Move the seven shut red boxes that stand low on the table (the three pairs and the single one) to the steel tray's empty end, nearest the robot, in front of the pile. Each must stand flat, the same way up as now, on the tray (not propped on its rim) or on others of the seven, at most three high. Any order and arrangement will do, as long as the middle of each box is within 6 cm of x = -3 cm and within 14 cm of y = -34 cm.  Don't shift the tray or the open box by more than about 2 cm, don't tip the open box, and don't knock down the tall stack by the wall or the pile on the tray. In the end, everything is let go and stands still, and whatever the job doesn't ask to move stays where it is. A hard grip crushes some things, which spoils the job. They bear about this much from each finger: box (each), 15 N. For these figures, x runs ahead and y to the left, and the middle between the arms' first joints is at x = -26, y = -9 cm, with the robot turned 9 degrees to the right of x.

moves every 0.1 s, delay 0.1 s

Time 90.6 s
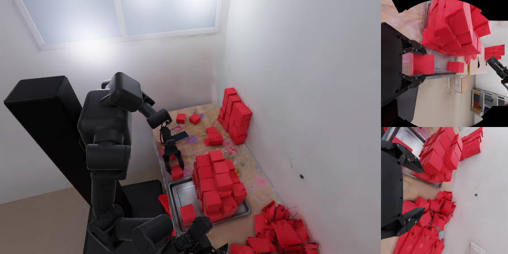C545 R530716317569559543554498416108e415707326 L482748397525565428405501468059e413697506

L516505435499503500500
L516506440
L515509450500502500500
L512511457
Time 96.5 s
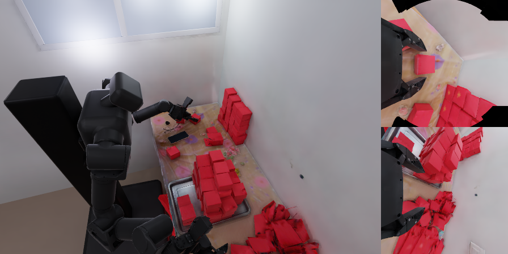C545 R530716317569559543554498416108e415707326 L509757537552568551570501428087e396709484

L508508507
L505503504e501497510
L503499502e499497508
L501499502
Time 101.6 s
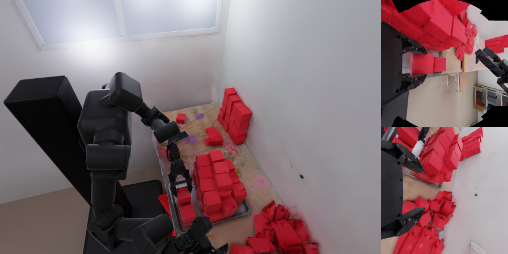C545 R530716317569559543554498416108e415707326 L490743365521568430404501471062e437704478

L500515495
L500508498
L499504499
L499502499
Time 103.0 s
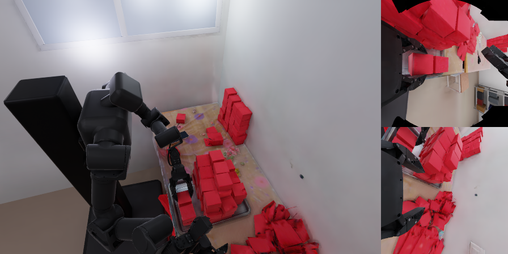C545 R530716317569559543554498416108e415707326 L491747364521568430404500471073e437705478

L495486514
L492477530
L488471542
L486477555499499499500
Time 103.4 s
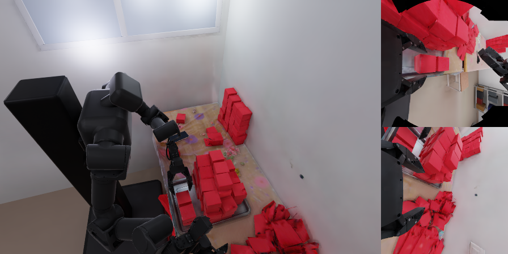C545 R530716317569559543554498416108e415707326 L487739375521568430404500472077e432703487

L482485561499498499500
L480494566500496500500
L482495565499494500500
L489496566499485500500
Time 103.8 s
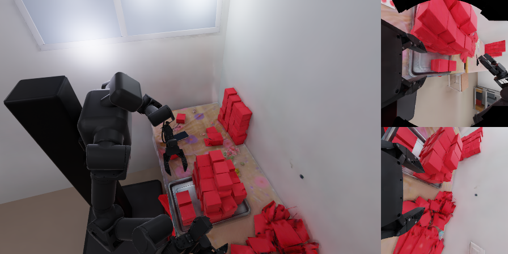C545 R530716317569559543554498416108e415707326 L481734401526567430406501466077e416697506

L496496567499477500500
L502495559499473501500
L507497553500470501500
L509496547500469500500
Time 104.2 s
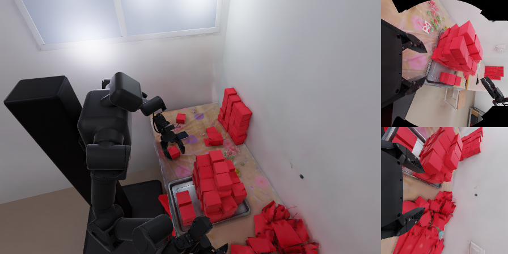C545 R530716317569559543554498416108e415707326 L483732426551566445426501433077e392692512

L508497544499469501500
L507497541499470501500
L506498540499469500500
L504498541499469500500
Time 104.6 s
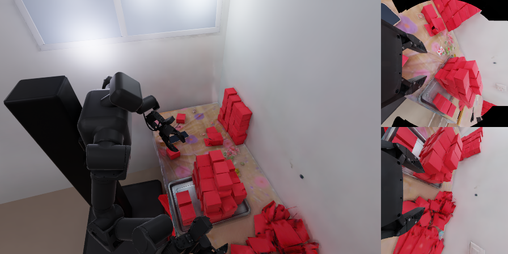C545 R530716317569559543554498416108e415707326 L488731444571565473464501407077e375697497

L502500542499470501500
L500500546500470500500
L497501548500469500500e483501460
L493503551499469500500e486497466
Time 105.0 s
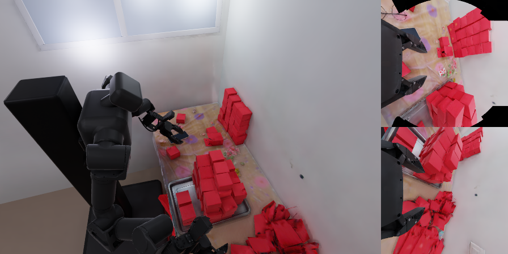C545 R530716317569559543554498416108e415707326 L488731463575565507509501400077e366700476

L491505554499470499500
L486508557500469500500
L484511558500469500500
L486513558500469500500e508505477
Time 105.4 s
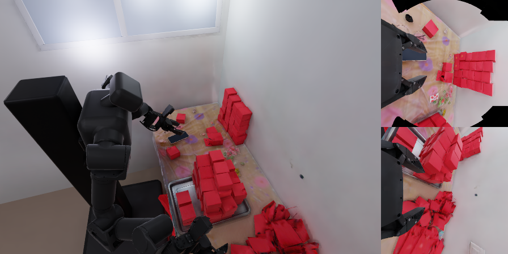C545 R530716317569559543554498416108e415707326 L484733487565564540552500415077e364700462

L486516558500469500500e515509492
L492515556500470499500
L494516553500470499500
L499515548500471499500e536518512
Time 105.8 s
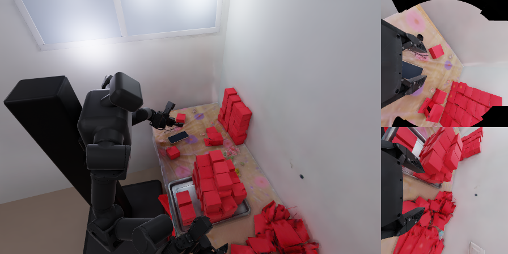C545 R530716317569559543554498416108e415707326 L479740511540564565585501447077e372704458

L502515544500472499500e540518515
L505512536501477499500
L505511529500481499500
L504508521500487499500e524507513
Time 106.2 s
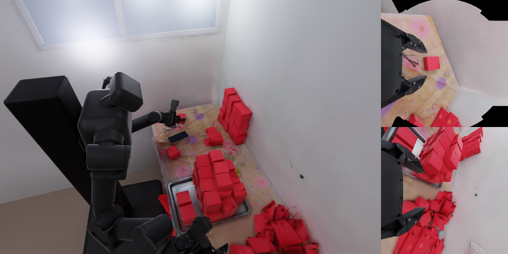C545 R530716317569559543554498416108e415707326 L478747526515564575598501480077e384710461

L504504516500491499500e515504517
L503501508500496500500
L504499502
L502499500
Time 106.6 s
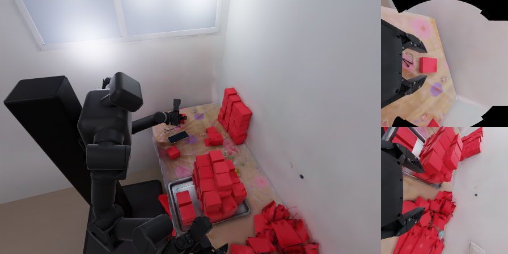C545 R530716317569559543554498416108e415707326 L479748530509564576599500488077e390711465

L502499501
L501499501
L501499501
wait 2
L502505506501501500510
L503511511501502500510
L502519518500501500508e498498522
L503523522e500498527
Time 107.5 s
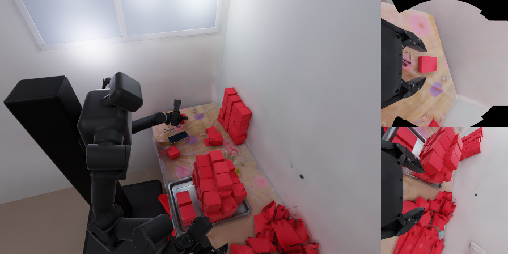C545 R530716317569559543554498416108e415707326 L480752534510564576599500487087e390711468

L503520521
L503517515
L501512512
L500509510e499497516
